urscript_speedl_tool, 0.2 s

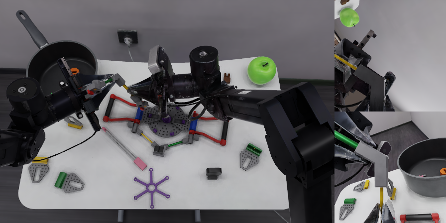R -71 677 370, -99 16 -1, 5 33 94, 3. L -118 628 368, 79 14 59, -45 -52 73, 12. Camera 841, 1 91 42, 100 -2 0

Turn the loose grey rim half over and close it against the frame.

speedl(in_tool([0.000, -0.007, 0.000, 0.04, 0.00, 0.00]), a=5) # right
rq_move(255) # right
speedl(in_tool([0.001, -0.002, 0.002, 0.00, 0.00, 0.00]), a=5) # left
rq_move(255) # left
